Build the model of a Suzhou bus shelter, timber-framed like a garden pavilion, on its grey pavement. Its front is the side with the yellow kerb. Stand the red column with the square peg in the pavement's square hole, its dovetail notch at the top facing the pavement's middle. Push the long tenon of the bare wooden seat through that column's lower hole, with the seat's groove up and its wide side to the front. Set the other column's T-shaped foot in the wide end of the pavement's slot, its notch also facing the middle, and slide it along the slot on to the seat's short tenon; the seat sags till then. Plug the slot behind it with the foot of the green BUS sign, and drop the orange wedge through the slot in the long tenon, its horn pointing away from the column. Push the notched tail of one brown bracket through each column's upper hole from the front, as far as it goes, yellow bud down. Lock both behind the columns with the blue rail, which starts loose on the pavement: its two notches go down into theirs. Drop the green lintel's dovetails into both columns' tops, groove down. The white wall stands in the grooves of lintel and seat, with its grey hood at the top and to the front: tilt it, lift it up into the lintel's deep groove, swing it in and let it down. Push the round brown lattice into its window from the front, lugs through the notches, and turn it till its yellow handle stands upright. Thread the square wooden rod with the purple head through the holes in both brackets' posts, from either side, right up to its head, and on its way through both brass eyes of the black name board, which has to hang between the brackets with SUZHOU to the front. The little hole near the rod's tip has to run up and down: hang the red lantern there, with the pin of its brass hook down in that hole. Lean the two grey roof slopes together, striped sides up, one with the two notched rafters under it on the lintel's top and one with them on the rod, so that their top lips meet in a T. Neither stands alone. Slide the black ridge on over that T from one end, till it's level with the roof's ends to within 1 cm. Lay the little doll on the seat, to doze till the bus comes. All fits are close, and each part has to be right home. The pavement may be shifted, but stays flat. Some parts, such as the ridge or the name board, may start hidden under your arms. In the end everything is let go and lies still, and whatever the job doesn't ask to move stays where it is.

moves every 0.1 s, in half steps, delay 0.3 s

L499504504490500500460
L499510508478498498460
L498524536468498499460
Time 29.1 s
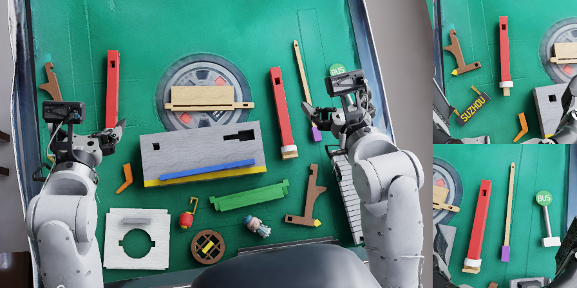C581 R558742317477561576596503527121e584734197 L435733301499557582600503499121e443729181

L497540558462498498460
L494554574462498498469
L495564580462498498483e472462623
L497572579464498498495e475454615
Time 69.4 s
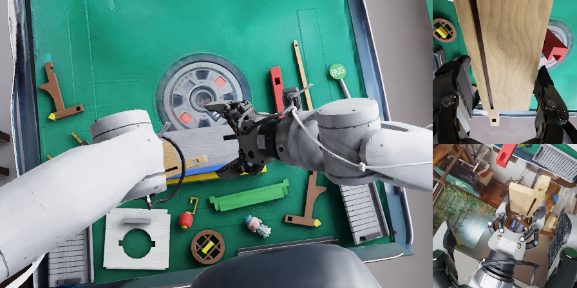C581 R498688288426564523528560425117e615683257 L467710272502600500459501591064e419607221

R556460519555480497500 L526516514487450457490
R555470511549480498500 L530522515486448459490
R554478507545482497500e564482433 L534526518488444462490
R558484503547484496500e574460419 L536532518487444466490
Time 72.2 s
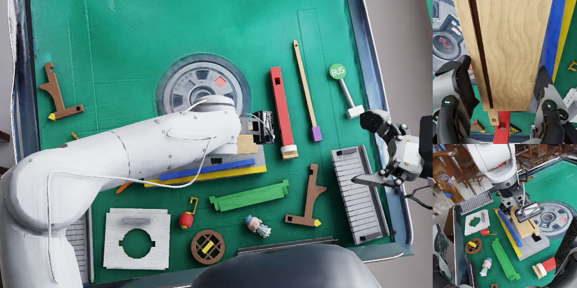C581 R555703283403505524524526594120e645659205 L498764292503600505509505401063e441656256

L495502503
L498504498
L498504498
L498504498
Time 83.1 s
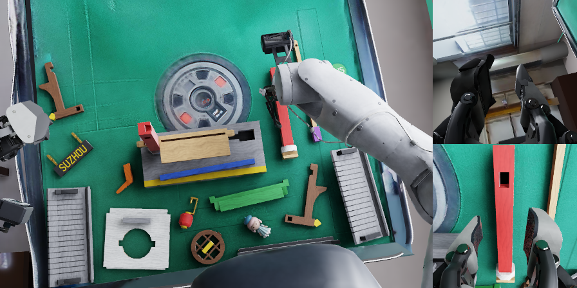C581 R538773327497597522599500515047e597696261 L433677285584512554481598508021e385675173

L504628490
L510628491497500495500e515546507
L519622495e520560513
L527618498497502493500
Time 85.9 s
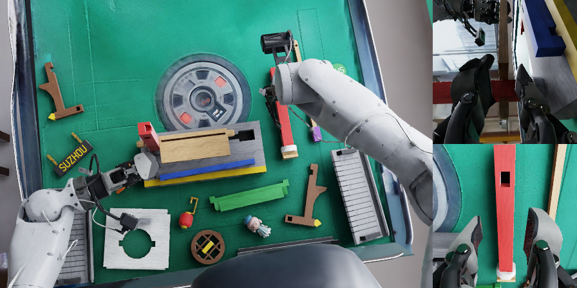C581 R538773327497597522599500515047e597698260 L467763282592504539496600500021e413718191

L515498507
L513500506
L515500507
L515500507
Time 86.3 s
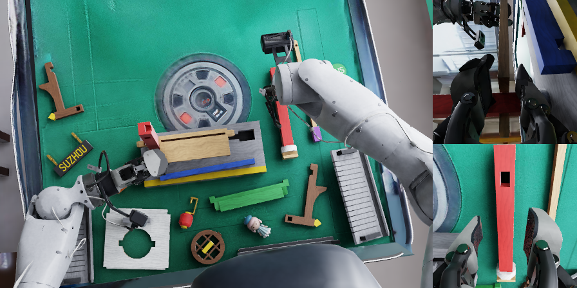C581 R538773327497597522599500515047e597698260 L471763284592504539496600500021e414719192

L515500507
L515498508
L509498506500500500479
L504498503502500500479
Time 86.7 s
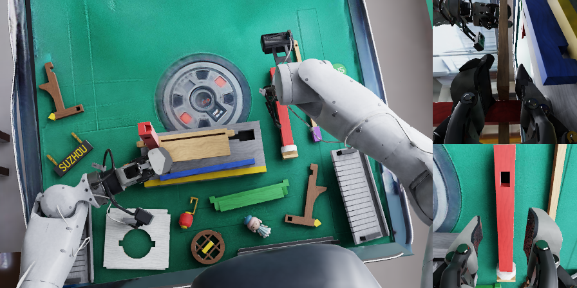C581 R538773327497597522599500515047e597698260 L474764285592504539496600500021e415719192

L502502500500500500489
L502502500500500500489
L502502500500500500489
hold
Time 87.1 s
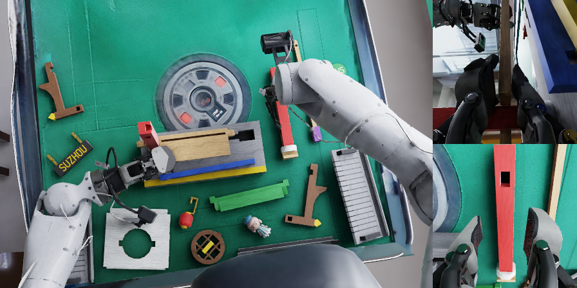C581 R538773327497597522599500515047e596698260 L475763285592503539496600501013e416720193

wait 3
R499522504
R499540508
R501538504498502502500
R499530504
R499526506
R500526502
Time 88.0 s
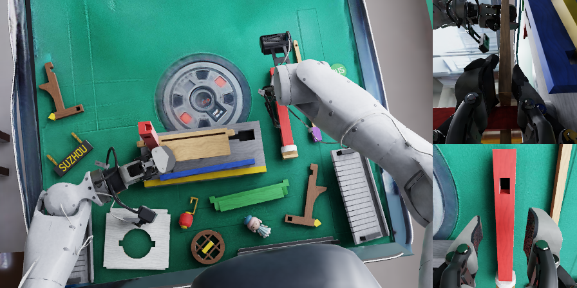C581 R538779328496597522599501515047e594700260 L475763285592503539496600501013e416720193

R500518502
R500514502
R497514504
R500516502
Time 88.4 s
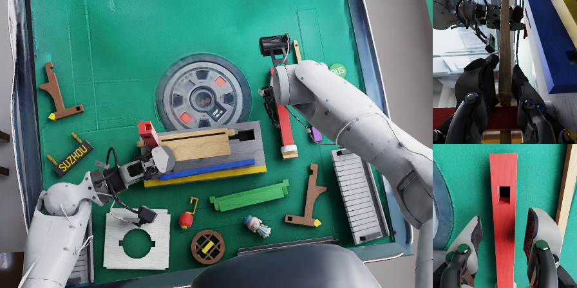C581 R538783329496597522599501515047e592701259 L475763285592503539496600501013e416720193

R500516502
R500516502
R500510502
R500504500500500500460
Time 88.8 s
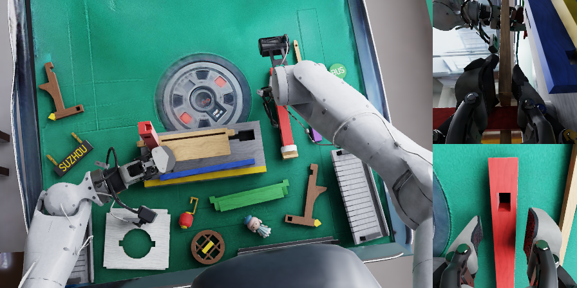C581 R537786330496597522599501515047e591702259 L475763285592503539496600501013e416720193

R500500500500500500460
R500500500500500500467
R500500500500500500475
R500500500500500500475
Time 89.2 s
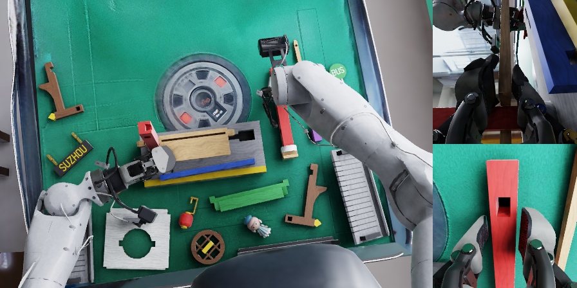C581 R537787330496597522599501515026e590703259 L475763285592503539496600501013e416720193

R500500500500500500475
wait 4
R500476500
R500454500
R501440506508496501490
R503440507514494502490
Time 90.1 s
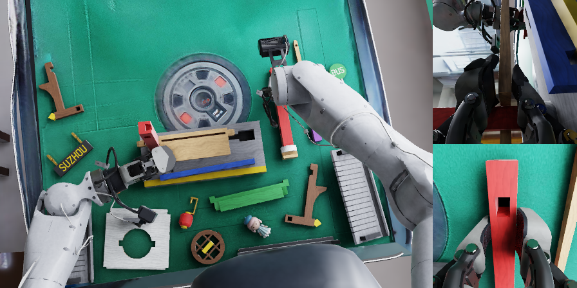C581 R537785329496598521599501515026e592702259 L475763285592503539496600501013e416720193

R499424496529488507490
R493406493543484511490
R487396478546484516490e587512441
R487396469548486518490e577518436
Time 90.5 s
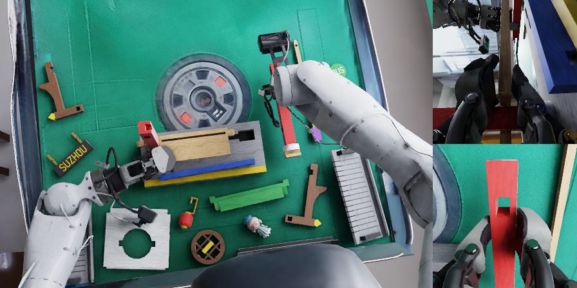C581 R536773330492594532598501520026e599700257 L475763285592503539496600501013e416720193

R480396460547490522490
R479402454545494520490
R474404451547498522490
R467406444549500522490e519542434
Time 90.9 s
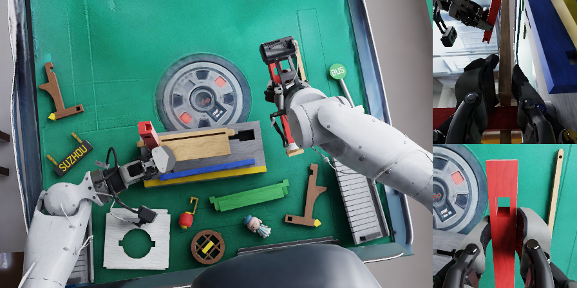C581 R531751326477576561595505531026e613702247 L475763285592503539496600501013e416720193

R463422439551506523490e497562429
R458436434553510525490
R458466434550512518490
R461488439546514516490
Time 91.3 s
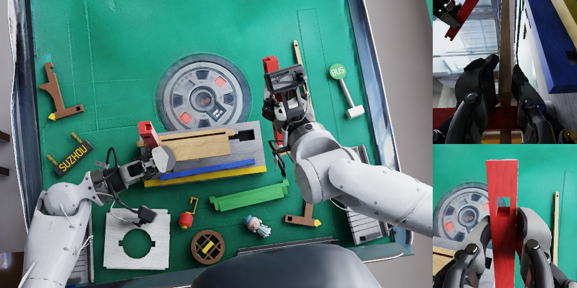C581 R524727317469536588595507531026e616711232 L475763285592503539496600501013e416720193

R471516453540516513490
R479530464536516506490
R486540475528514501490e429546413
R489540482524512500490e428538417
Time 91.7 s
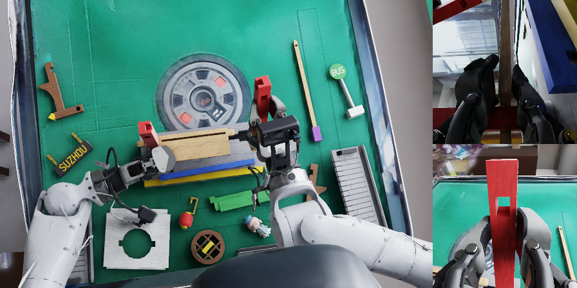C581 R518721308475501597597506525026e607724218 L475763285592503539496600501013e416720193

R499540492516512499490
R499534496512510498490
R500520500512508498490e454512458
R500520500511506498490e453510454
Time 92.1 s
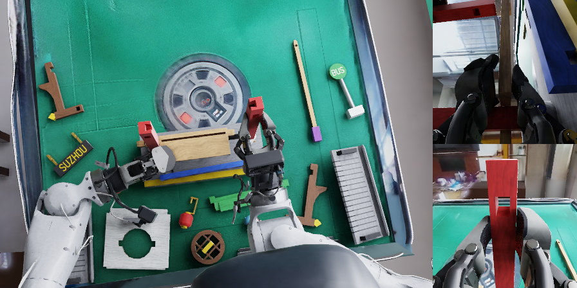C581 R516728304484481597599501517026e594732203 L475763285592503539496600501013e416720193

R506516501504506499490
R504510501
hold
hold
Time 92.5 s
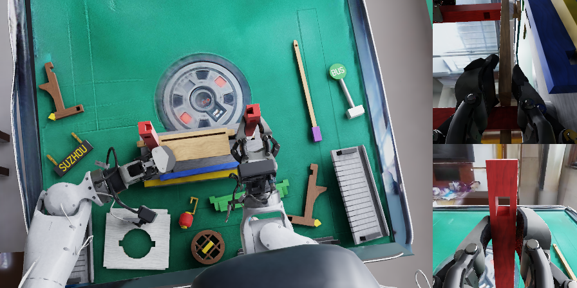C581 R516731303486475596599499514026e589733198 L475763285592503539496600501013e416720193

hold
R505502507495500503490
R508504511491500505490
R510502514491500505490
R510502516491498505490e484500473
R508502515491498505490e479502468
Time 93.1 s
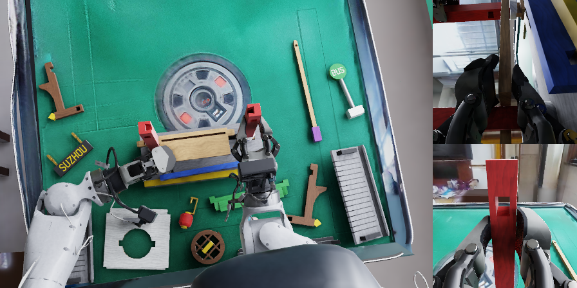C581 R516732305487478597599501514026e587733196 L475763285592503539496600501013e416720193

R514506514489502506490
R507506507495502505490
R504506503
R500508500
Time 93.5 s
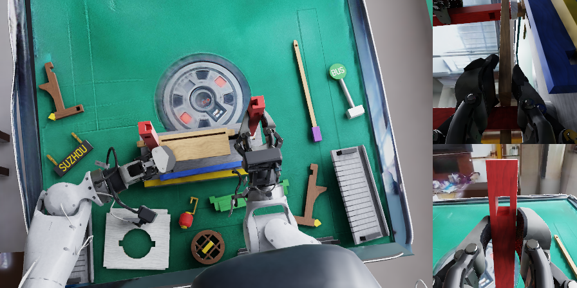C581 R518733308487485598599505514026e586733194 L475763285592503539496600501013e416720193

R502504502e486500484
R501500504e485500481
R506504503
R504504503
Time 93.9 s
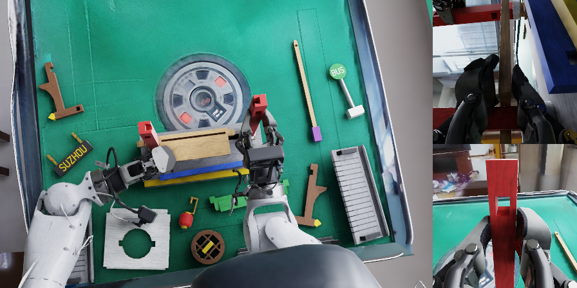C581 R518733308487484598599506514026e584734193 L475763285592503539496600501013e416720193

R504502503
R500502500500500498490
R498500498502500498490
R499500496505500497490e490500486
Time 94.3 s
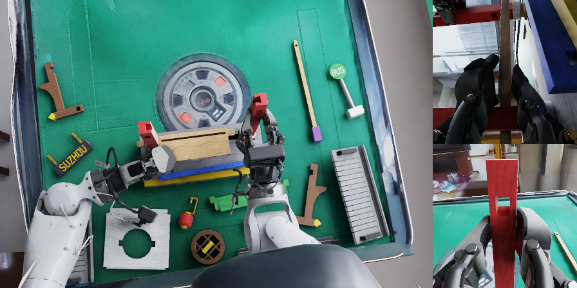C581 R519734308487485598599507514026e583734191 L475763285592503539496600501013e416720193

R497500493e488500484
R501502494502500498490
R499502494504500499490
R497502493
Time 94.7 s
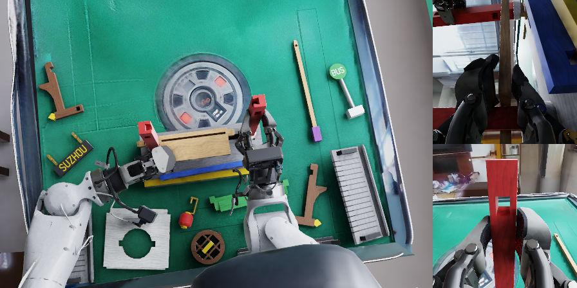C581 R518734308487483598599505514026e582734190 L475763285592503539496600501013e416720193

R497504495502500498490
R497502493505500497490
R497502493
R497504493502500498490
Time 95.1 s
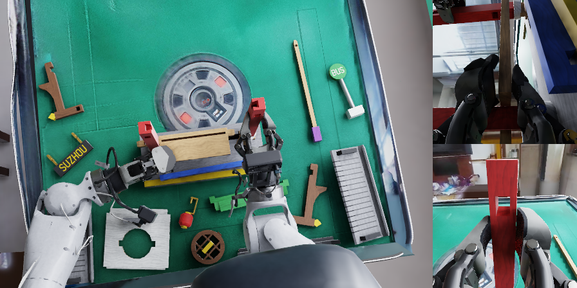C581 R518734306487480597599504514026e581733189 L475763285592503539496600501013e416720193

R497504491505500497490e490498488
R495504491e488498488
R499506494502502498490
R499504494504500499490
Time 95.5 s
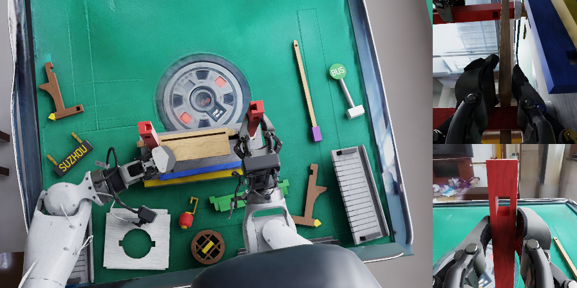C581 R517734305486477596599501515026e581733189 L475763285592503539496600501013e416720193

R497504493504500499490
R499504496
hold
hold
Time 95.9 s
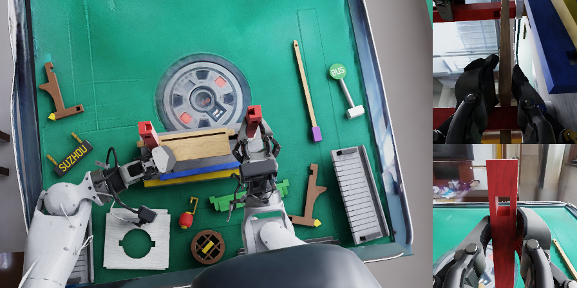C581 R516735304486475596599499515026e579733187 L475763285592503539496600501013e416720193

hold
R500504500
R500508500
R500510500
R500510502
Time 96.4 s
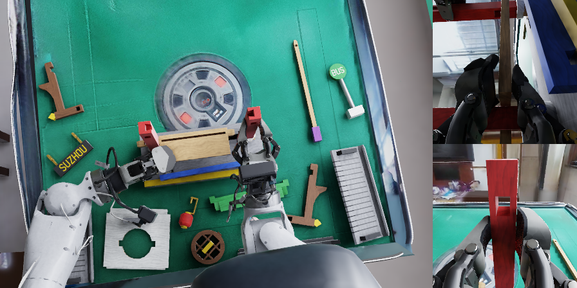C581 R516735303486475596599499514026e579733187 L475763285592503539496600501013e416720193

R500506502
hold
hold
hold
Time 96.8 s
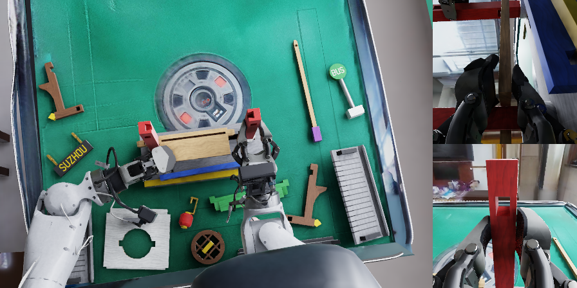C581 R516737303486475596599499514026e579733187 L475763286592503539496600501013e416720193

R496500501 L496498497499502496490
R490500500 L492496497500502490490
R486500498 L494498499499500492490
R485500495 L496500501
R483500495
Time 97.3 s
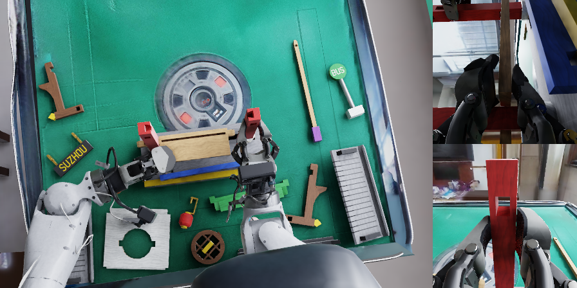C581 R516737304486475596599499514026e578733187 L474763285593500537500600501013e417720193

R484500497
R484500497
R484500497
R488500498
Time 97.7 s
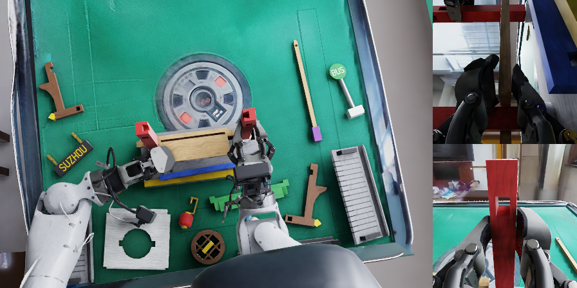C581 R513737303486475596599499514026e576734188 L474763285593499538501600500013e417720194

R494500497
hold
hold
hold
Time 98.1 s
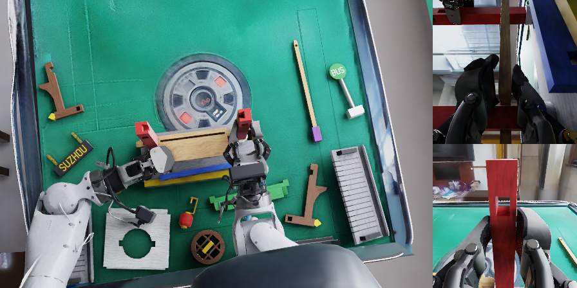C581 R512737303486475596599499514026e575734188 L474763285593499538501600500013e417720194

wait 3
R494500499
R490500498
R486500498
R486500498
R488500500
R486500500
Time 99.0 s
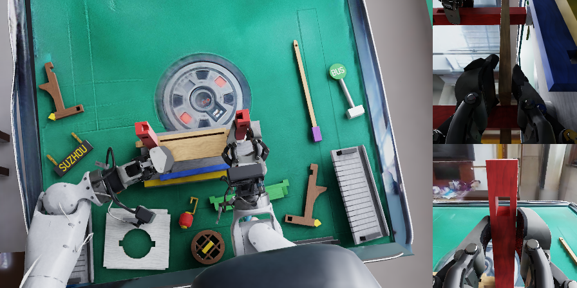C581 R511737303486475596599499514026e575734188 L474763285592499538501600500013e417720194

R490500498
R496500499e491498492
Re493498493
hold
